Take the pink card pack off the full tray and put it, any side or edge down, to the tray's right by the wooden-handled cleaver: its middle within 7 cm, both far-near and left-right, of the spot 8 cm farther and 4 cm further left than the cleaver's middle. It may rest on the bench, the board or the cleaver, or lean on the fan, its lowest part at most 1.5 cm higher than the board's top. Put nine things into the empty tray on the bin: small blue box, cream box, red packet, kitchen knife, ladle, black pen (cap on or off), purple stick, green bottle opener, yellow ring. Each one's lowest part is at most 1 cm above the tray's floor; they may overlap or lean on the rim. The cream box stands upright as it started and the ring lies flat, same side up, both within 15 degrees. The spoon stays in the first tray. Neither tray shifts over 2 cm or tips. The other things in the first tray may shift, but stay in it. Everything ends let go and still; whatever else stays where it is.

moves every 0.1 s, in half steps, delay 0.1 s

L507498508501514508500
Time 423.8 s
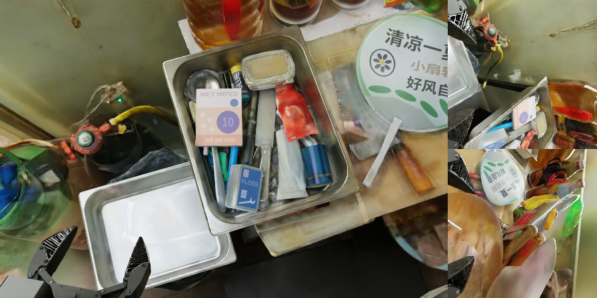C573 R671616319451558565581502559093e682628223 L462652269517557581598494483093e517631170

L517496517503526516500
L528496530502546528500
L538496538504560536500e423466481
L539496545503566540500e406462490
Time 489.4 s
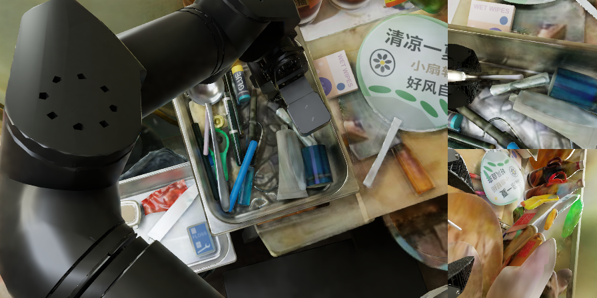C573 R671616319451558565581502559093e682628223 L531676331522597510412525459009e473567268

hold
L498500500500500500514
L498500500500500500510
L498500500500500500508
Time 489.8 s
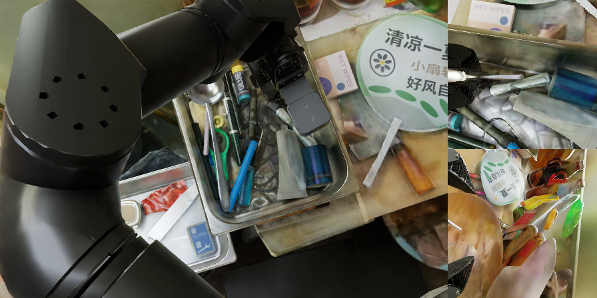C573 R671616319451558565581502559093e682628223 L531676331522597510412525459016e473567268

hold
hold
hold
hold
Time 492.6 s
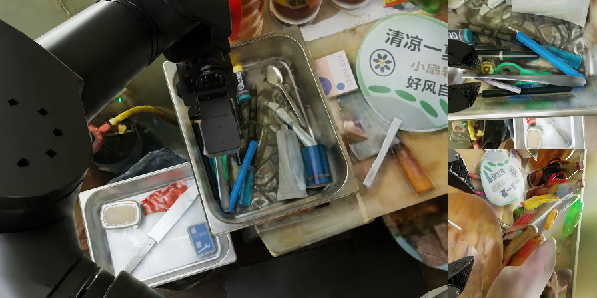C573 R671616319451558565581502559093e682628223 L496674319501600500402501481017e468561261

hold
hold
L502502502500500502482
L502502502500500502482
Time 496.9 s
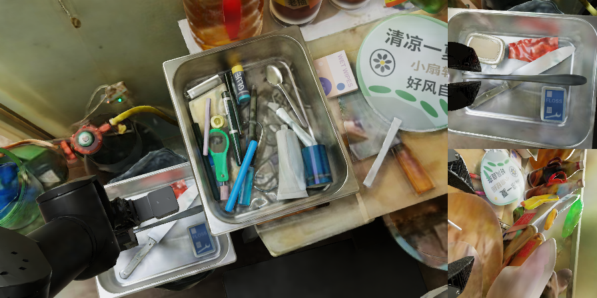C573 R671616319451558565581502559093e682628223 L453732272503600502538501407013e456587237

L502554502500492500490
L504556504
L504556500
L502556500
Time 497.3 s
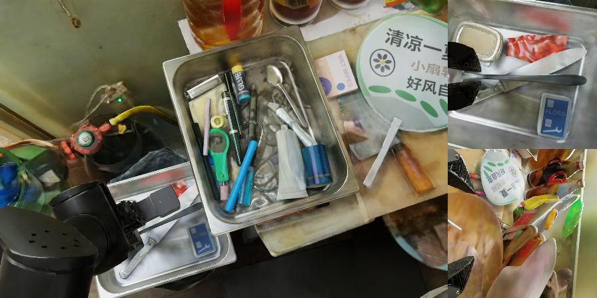C573 R671616319451558565581502559093e682628223 L453744272502600501544500410013e462598242

L502554500
L502552500
L504532500
L504512500
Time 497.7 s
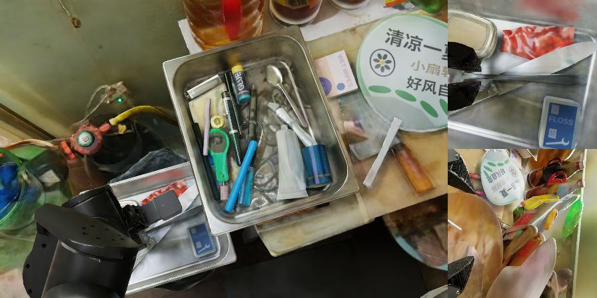C573 R671616319451558565581502559092e682628223 L453752272502600501544500410013e467606244

L504502502
L504502504
L504502504
L506502502
L506500502
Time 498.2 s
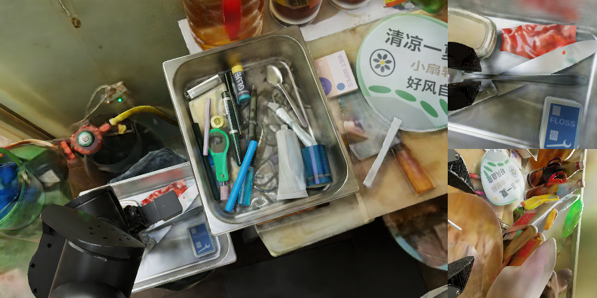C573 R671616319451558565581502559092e682628223 L453753272502600501544500410013e468608244

L504500502
hold
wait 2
L502500502500500500514
L502500502500500500507
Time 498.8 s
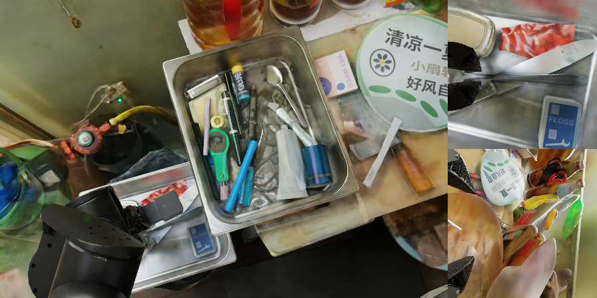C573 R671616319451558565581502559092e682628223 L453753272502600501544500410013e468608244

L502500502500500500505
hold
hold
hold
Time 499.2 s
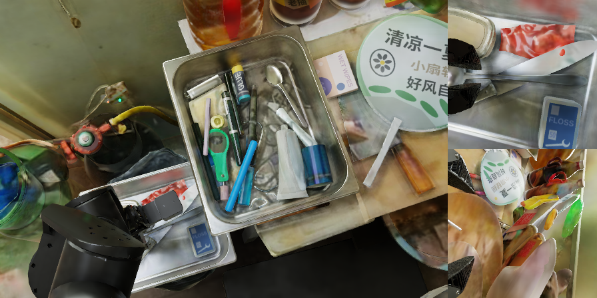C573 R671616319451558565581502559092e682628223 L453753273502600501544500410019e466605243

L502468500
L500434500
L494392504502514500500
L498370504502528500500
L503360508502530498500
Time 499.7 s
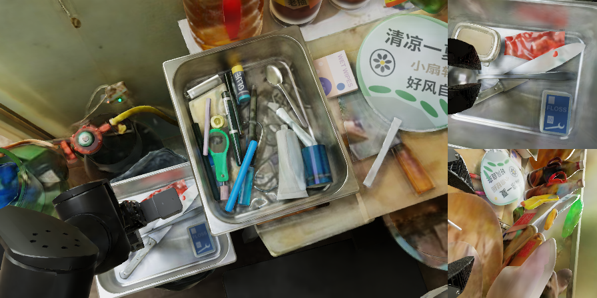C573 R671616319451558565581502559092e682628223 L453735273502600501533500406019e458591238

L507358510502528498500
L505362518502532500500
L506366526502536500500
L504374536504552498500
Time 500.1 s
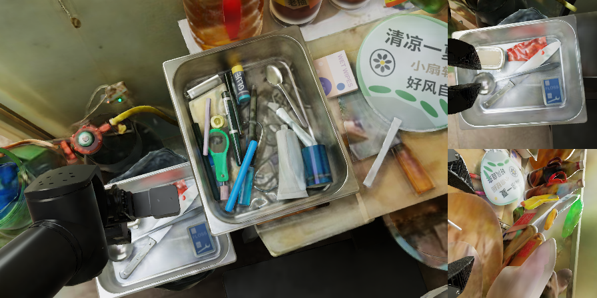C573 R671616319451558565581502559092e682628223 L454707276501600499508499400019e451575224

L505382542504568498500
L499380546504570500500
L499372554504568500500
L498370560506570500500
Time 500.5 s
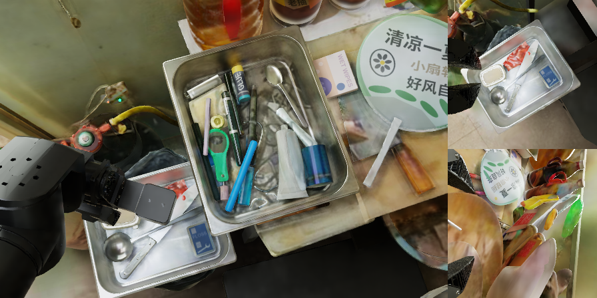C573 R671616319451558565581502559092e682628223 L455683283502600498458499409019e450570215

L502370564506574500500
L514386563504576502500
L526400568504574504500
L560426572506564504500e521448583
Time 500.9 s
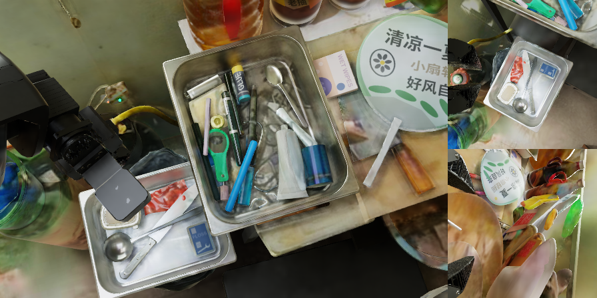C573 R671616319451558565581502559092e682628223 L458662293502600500421502438019e451562222

L585442582508552505500e525458582
L609476575506548502500
L618496574506548504500
L600516559502544502500
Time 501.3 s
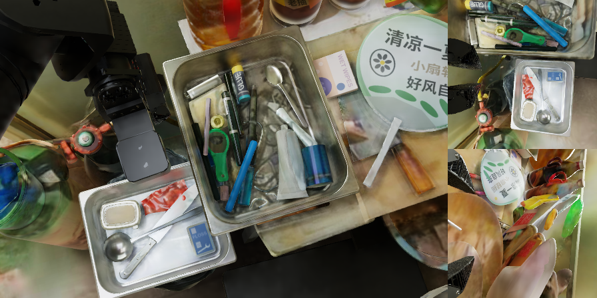C573 R671616319451558565581502559092e682628223 L479652311500600505403501476019e458553241

L583522549500542502500
L559538544496530502500
L553548543492520501500
L534554534492516501500
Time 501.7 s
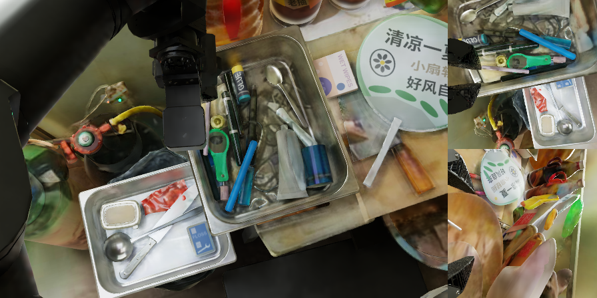C573 R671616319451558565581502559092e682628223 L492658321501600504400501498019e467552257

L526552528492514501500
L511530513494508502500
L506512504
hold
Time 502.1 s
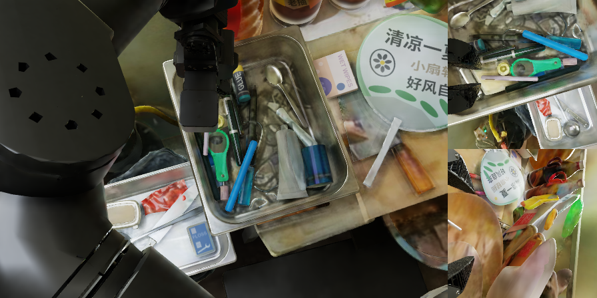C573 R671616319451558565581502559092e682628223 L496665325500600501400500505019e474556267

hold
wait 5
L498524498496500500500
L496548498492500499500
L496560496494500502500
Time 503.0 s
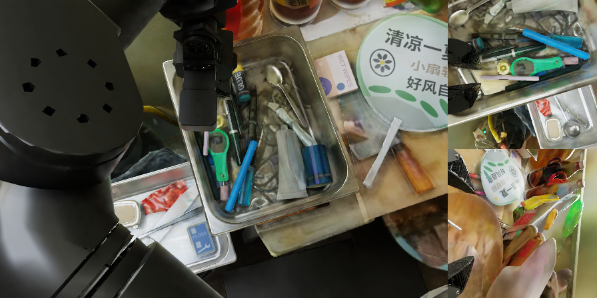C573 R671616319451558565581502559092e682628223 L496668325501600499400501505019e475557268

L496556496
L500542496
L498532498
L498516500
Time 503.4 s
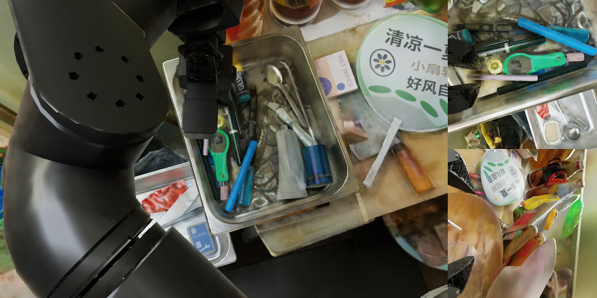C573 R671616319451558565581502559092e682628223 L496678325500600497400500505019e477563271

L498506500
hold
hold
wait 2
L498500500500500500480
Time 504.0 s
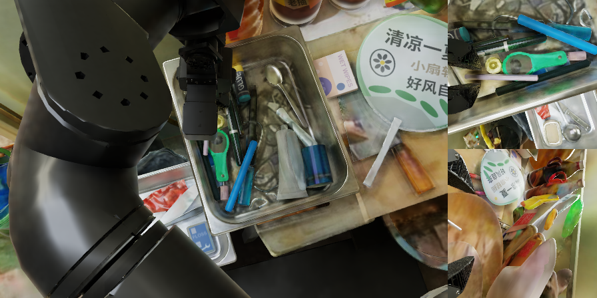C573 R671616319451558565581502559092e682628223 L496678325500600497400500505019e477564271

L500500500500500500480
L500500500500500500487
L500500500500500500492
L498500500500500500492
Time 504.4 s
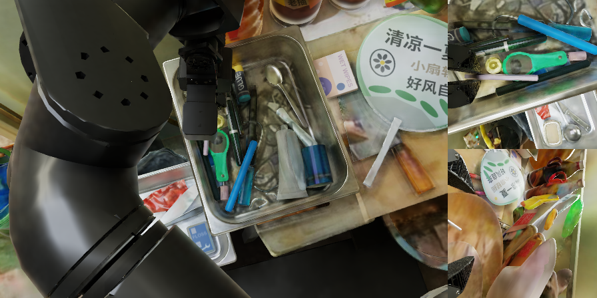C573 R671616319451558565581502559092e682628223 L496678325500600497400500505008e477562271

L498500500500500500492
L498474498
L498448496
L495420486
L490408473
L488416471
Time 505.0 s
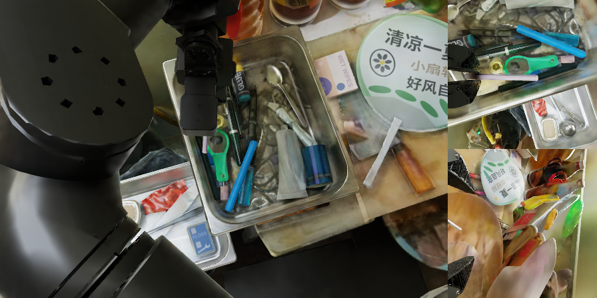C573 R671616319451558565581502559092e682628223 L495665322500600496400500505008e474557267

L490432475
L493464484
L496486494
L498500496
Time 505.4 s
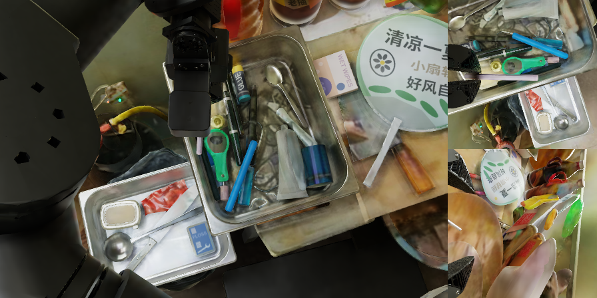C573 R671616319451558565581502559092e682628223 L494657319500600497400500505008e470551261

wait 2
L477498477
L455498457
L422498429
L407496412
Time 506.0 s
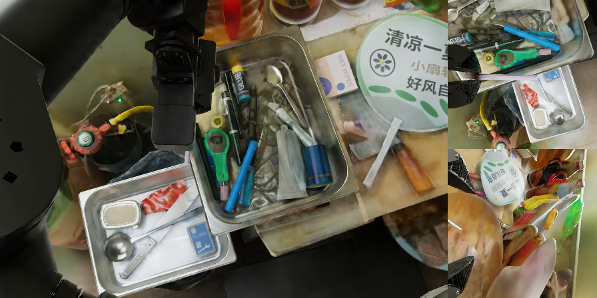C573 R671616319451558565581502559092e682628223 L485656311499600497400499506008e464552253

L406516402
L416536404
L442574410506488494492
L465600424515478489492
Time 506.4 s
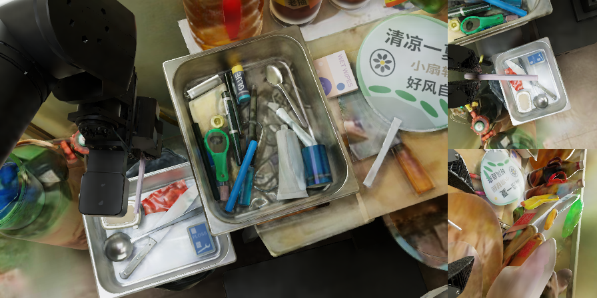C573 R671616319451558565581502559092e682628223 L469662295499600498400499504008e455558236

L494624435517474487492
L511634451519474487492
L521636455517476489492
L521640451515476489492
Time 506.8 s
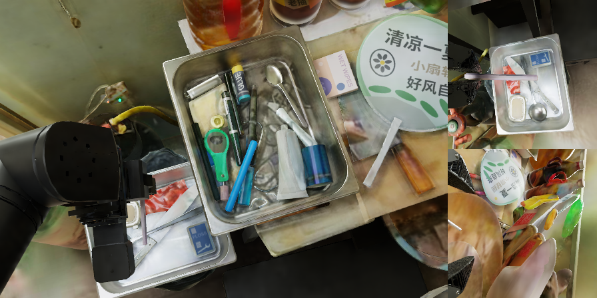C573 R671616319451558565581502559092e682628223 L467689285506599515401508485008e450572218

L523640459513480491492
L521644461506484492492
L519644477500494498492
L521646485
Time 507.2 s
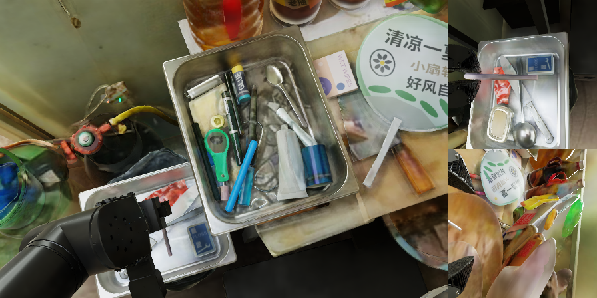C573 R671616319451558565581502559092e682628223 L470716282508596525405515474008e452580224

L522634495
L520624499
L516594503
L514568503
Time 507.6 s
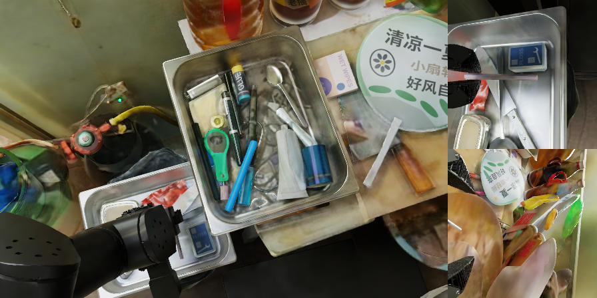C573 R671616319451558565581502559092e682628223 L474738282508597523404514475008e459593240

L510552505
L510550507
L512548505
L512546503
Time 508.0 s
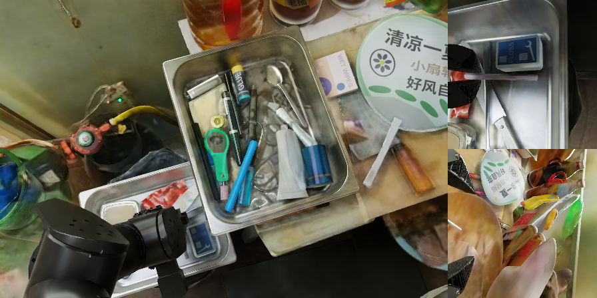C573 R671616319451558565581502559092e682628223 L476750283508597523404514475008e465603245

L508526503
L504510502
L500500504
L502500504
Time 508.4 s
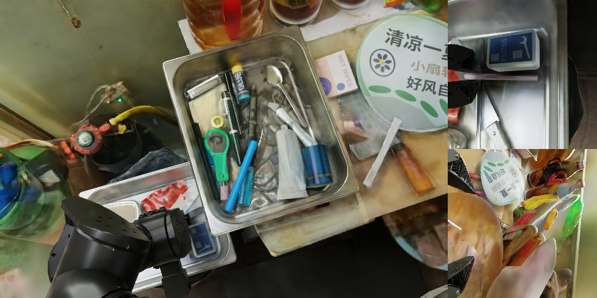C573 R671616319451558565581502559092e682628223 L476754283508597523404514475008e468607246

L504500504
L504500502
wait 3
L502500502502500500514
L502500502500500500508
L500500500500500500506
hold
